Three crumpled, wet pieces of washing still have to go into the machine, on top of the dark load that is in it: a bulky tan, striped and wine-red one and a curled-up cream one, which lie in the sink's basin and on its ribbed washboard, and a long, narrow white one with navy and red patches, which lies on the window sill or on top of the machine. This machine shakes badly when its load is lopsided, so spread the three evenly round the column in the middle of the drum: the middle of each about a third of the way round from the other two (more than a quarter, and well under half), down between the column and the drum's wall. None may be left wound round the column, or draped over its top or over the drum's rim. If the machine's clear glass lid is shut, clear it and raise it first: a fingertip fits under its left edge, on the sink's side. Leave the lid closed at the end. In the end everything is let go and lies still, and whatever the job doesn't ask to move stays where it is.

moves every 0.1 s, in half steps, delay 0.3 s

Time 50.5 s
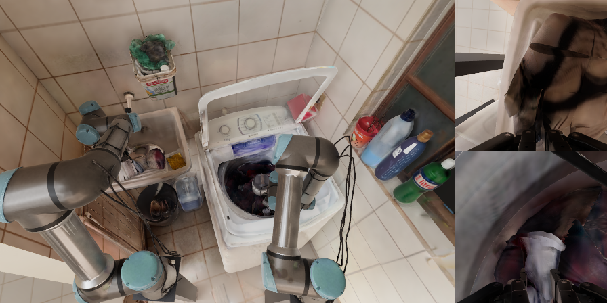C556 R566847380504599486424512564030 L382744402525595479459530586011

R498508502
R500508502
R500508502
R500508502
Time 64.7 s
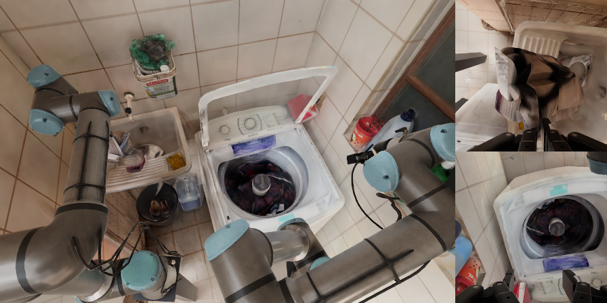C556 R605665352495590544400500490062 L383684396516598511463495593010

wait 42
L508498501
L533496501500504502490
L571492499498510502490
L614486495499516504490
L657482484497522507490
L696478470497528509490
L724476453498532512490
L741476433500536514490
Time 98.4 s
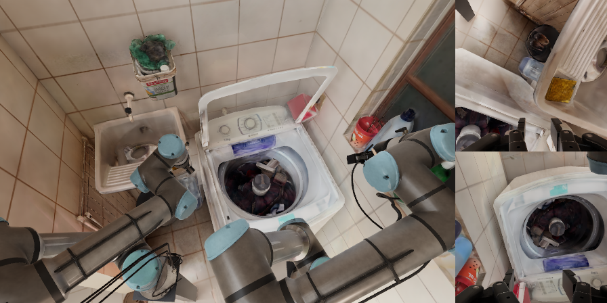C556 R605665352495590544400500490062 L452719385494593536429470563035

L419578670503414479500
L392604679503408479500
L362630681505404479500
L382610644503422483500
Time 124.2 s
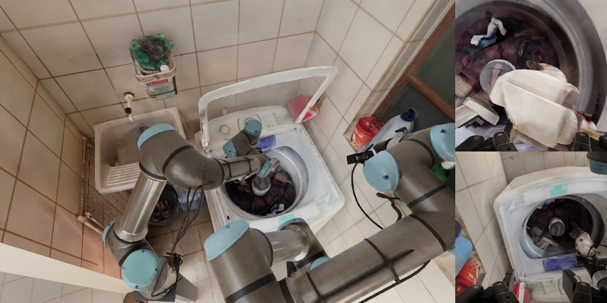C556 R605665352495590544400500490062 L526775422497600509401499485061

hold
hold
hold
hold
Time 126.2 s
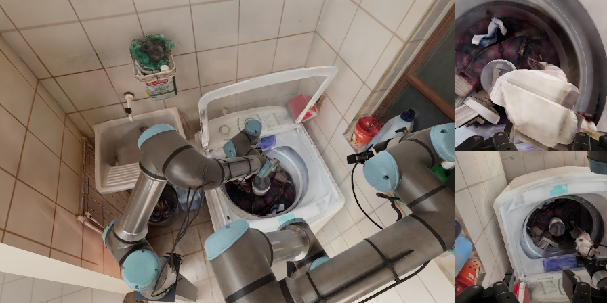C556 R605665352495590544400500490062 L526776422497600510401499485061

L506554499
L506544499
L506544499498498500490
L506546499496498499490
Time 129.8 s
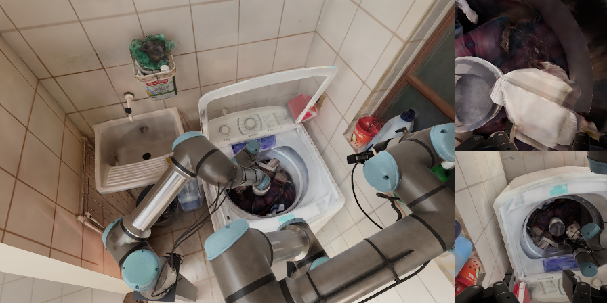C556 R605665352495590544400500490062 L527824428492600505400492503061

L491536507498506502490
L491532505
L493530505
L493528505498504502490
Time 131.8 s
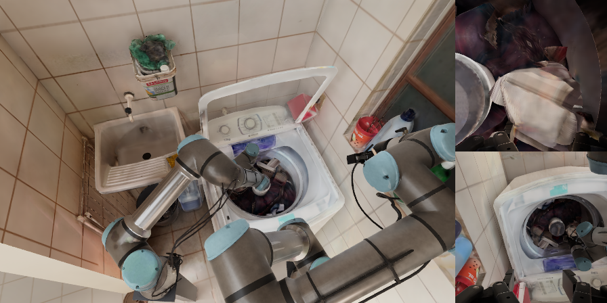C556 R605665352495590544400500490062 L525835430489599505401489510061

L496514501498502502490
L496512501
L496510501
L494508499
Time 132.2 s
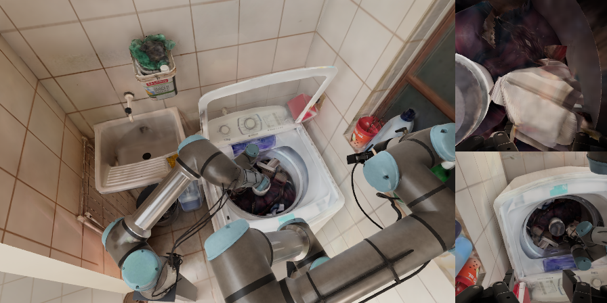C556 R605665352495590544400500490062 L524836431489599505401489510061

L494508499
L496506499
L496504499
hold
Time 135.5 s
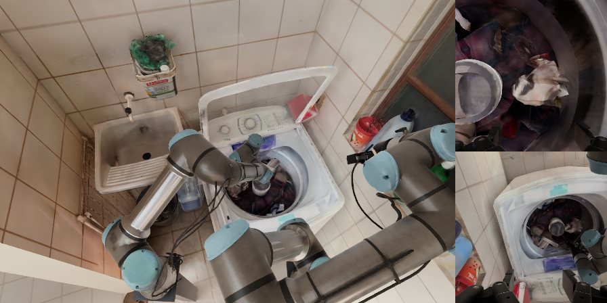C556 R605665352495590544400500490062 L526814430488599504401488511087

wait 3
L498492500
L492468501502500500500
L480428501504498499500
L464384500506496499500
L443336497510492497500
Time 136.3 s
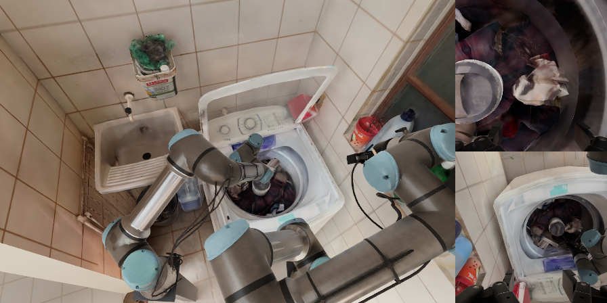C556 R605665352495590544400500490062 L526814430489599504401488511087

L422296490512490496500
L399262477514488496500
L416310479510490497500
L396296465512488496500
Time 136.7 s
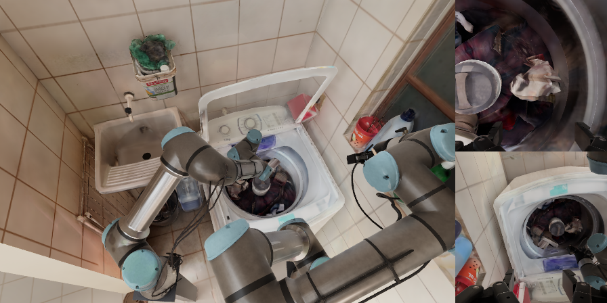C556 R605665352495590544400500490062 L522798429490599507401489509087

L375286450514486496500
L396330455512490496500
L371314439512488496500
L350308420514486496500
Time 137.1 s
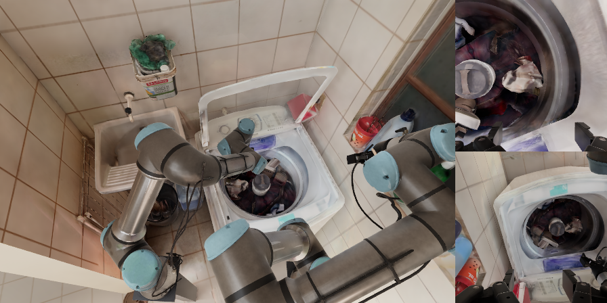C556 R605665352495590544400500490062 L511773426491599511401490504087

L376348430512488496500
L353342411514486496500
L336348394514486496500
L313348373516484496500
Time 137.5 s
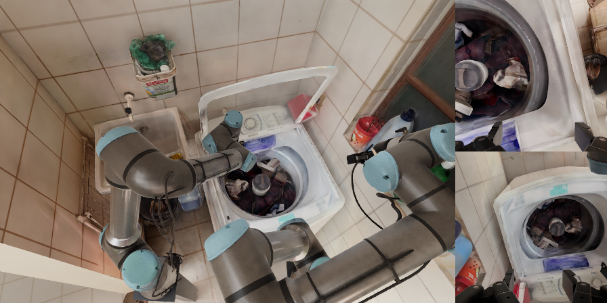C556 R605665352495590544400500490062 L496749419492598516400492498087

L348386396512488496500
L343400387514486496500
L342418381514486496500
L337430373514486496500
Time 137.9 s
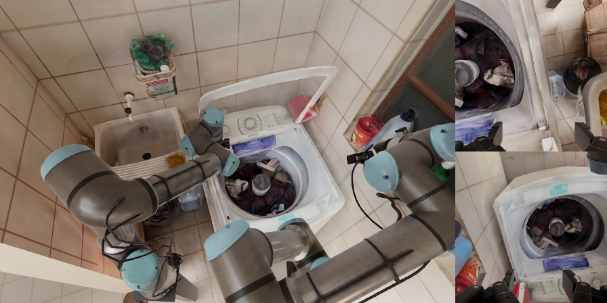C556 R605665352495590544400500490062 L477731406493597521400495492087

L336446369514486496500
L350464377514486496500
L370478391512488498500
L395490411510490498500
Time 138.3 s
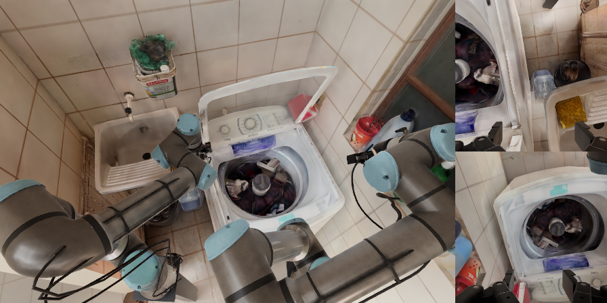C556 R605665352495590544400500490062 L458721392494596527401497487087

L423498435506492499500
L451502459504496499500
L470502476
L484502488
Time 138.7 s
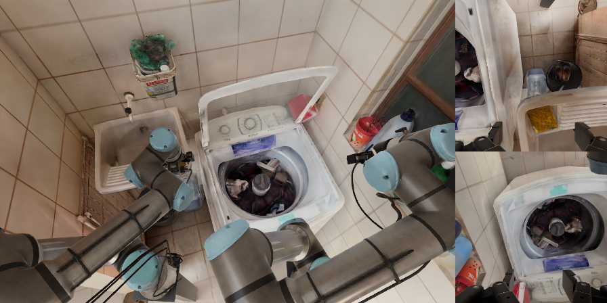C556 R605665352495590544400500490062 L443718380494595531402499482087

L491502495
L493502497
L496502499
hold
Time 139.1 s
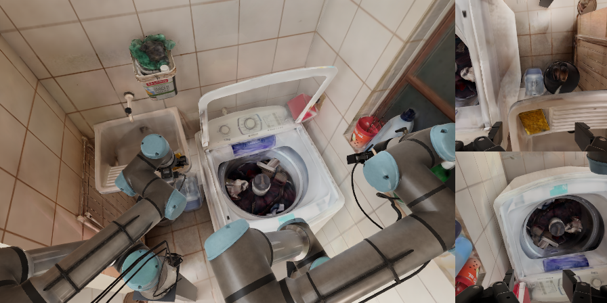C556 R605665352495590544400500490062 L440718377494595532402500481087

hold
hold
hold
hold
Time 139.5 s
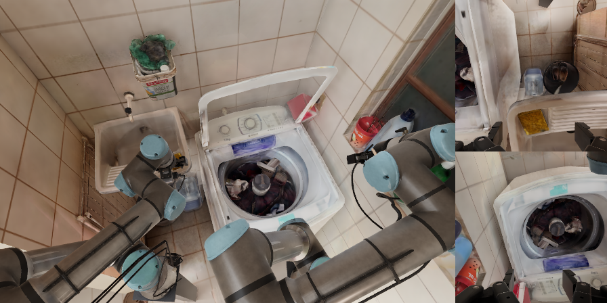C556 R605665352495590544400500490062 L440718377494595532402500481087

L507502503499496496500
L520504511496486486500
L540508526493470471500
L564508547489452453500
L584508570484434434500
L598508596477420418500
L604504624473408405500
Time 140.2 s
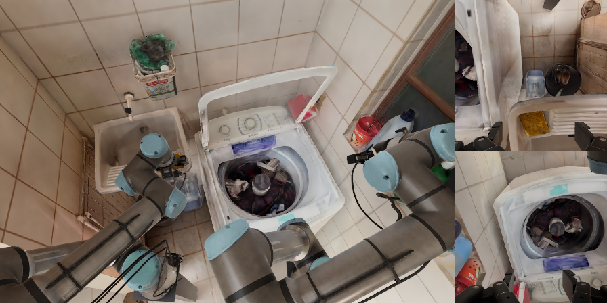C556 R605665352495590544400500490062 L442719378498596530404506473087

L599500647468402396500
L584494667463400390500
L562490677459402389500
L534486679457408389500
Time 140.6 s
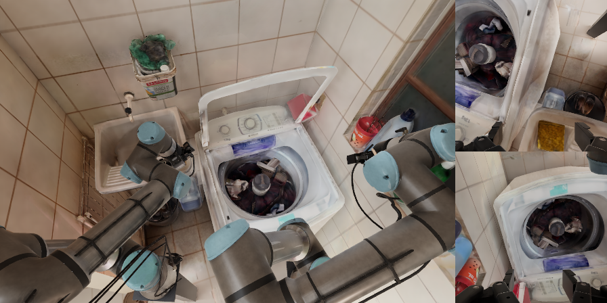C556 R605665352495590544400500490062 L454720390522595524425532442087

L506484669457418393500
L481484653458430401500
L465486629464442412500
L459490599471456430500
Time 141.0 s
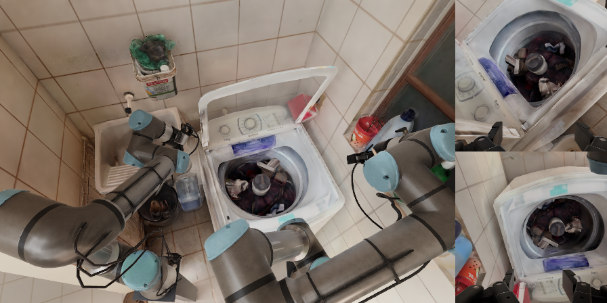C556 R605665352495590544400500490062 L461719411554581524474543414087

L462492571478470447500
L474496544485482466500
L484496525491490481500
L492498513497496490500
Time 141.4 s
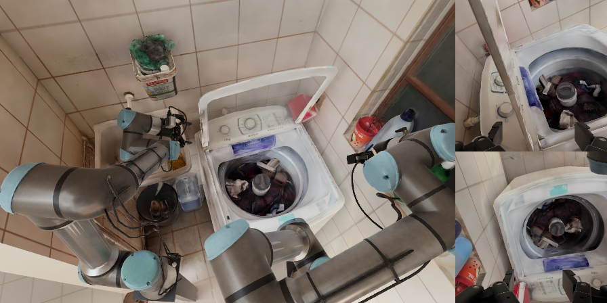C556 R605665352495590544400500490062 L458718425573562529509533406087

L497498507
L499498504
hold
hold
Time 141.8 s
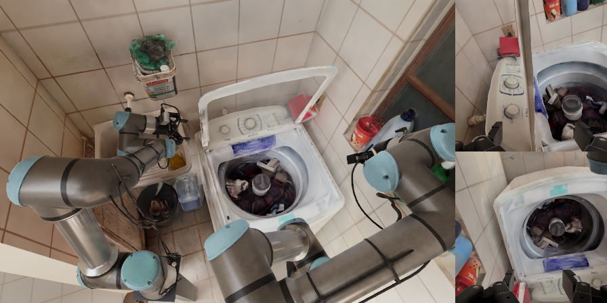C556 R605665352495590544400500490062 L456717428576558530515528405087

hold
hold
hold
L511500506498500498460
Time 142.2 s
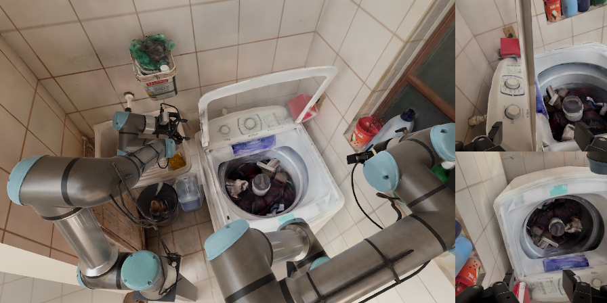C556 R605665352495590544400500490062 L456717429577557530516529405087

L520498513496498499460
L529498518493498497460
L533498519493500497490
L535498519494500499460
L535500517494500499469
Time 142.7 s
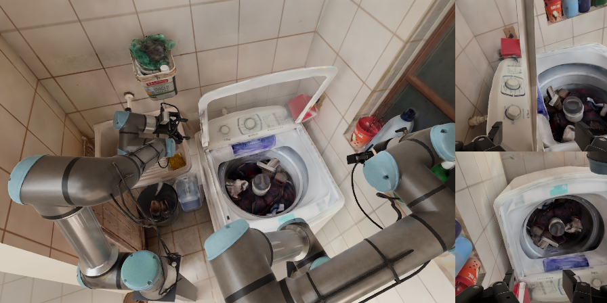C556 R605665352495590544400500490062 L457717430577557530516528405081

L533500515496500499483
L530502512496500499488
L528502510496500499490
L526500510
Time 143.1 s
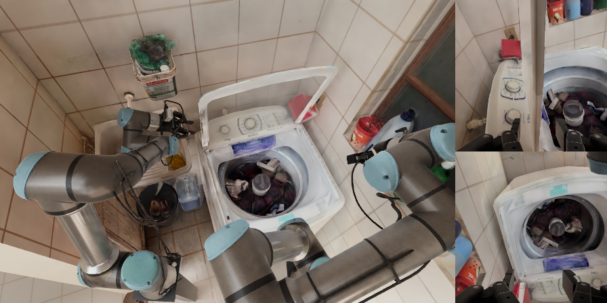C556 R605665352495590544400500490062 L461717432577557528517525405045

L521500507
L519500507
L519500505
L517502503
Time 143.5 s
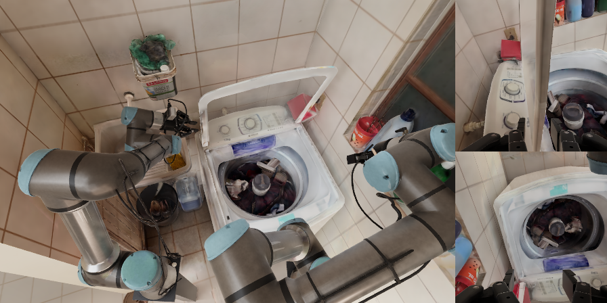C556 R605665352495590544400500490062 L464717433578557528517523404035

L517502503
L514502502
L514502502
L512502502
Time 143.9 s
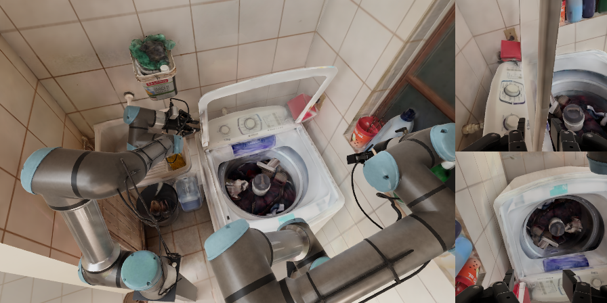C556 R605665352495590544400500490062 L466717434578557527517523404035

L512502502
L510500500
L510500500
L510500500
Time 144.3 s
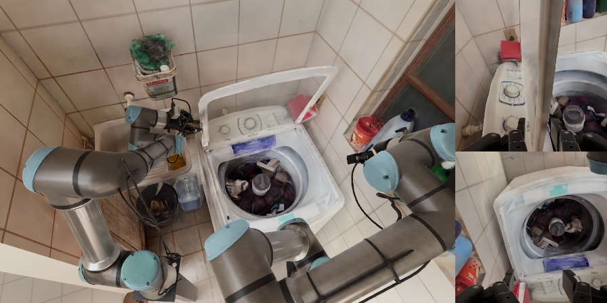C556 R605665352495590544400500490062 L467717434578557527517523404035

L510500500
L510502500
L510502500
L510502500
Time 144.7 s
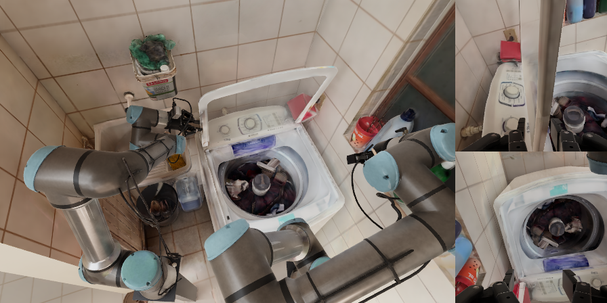C556 R605665352495590544400500490062 L469717434578557527517523404035

L510502502
L509502503
L508500501
L506500501
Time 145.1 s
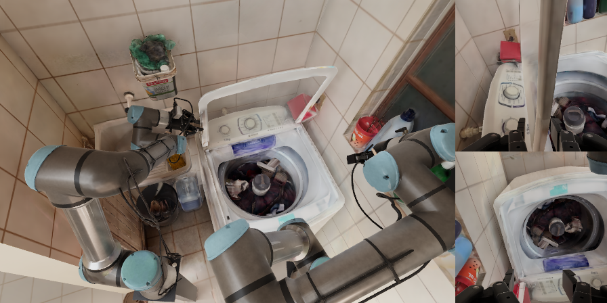C556 R605665352495590544400500490062 L470717434578557527517523404035

L504500499
hold
hold
hold
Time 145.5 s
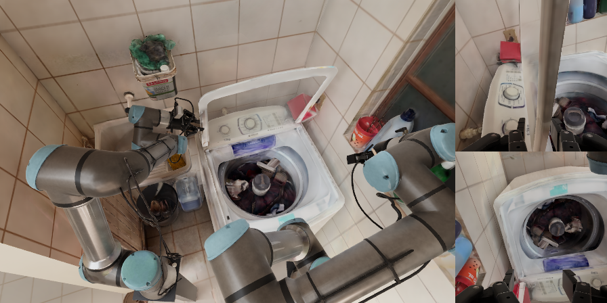C556 R605665352495590544400500490062 L470717435578557527517523404035

L500500498500500500479
L500498498502500500479
L502500486507500503479
L504502475513500504490
L506502475513500504486
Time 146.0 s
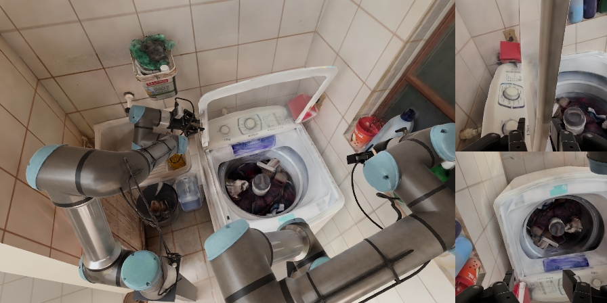C556 R605665352495590544400500490062 L471717435578557527517523404035

L507504469515500506500
L511506466517500505500
L512508462519500505500
L512510460521500505500
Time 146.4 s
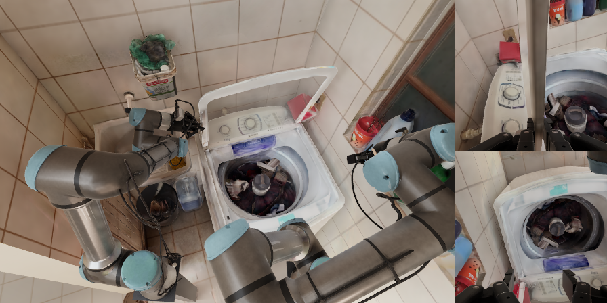C556 R605665352495590544400500490062 L471717432577557530517528405015

L514512457521500505500
L514512457521500507500
L512512462519500505500
L512514462519500505500
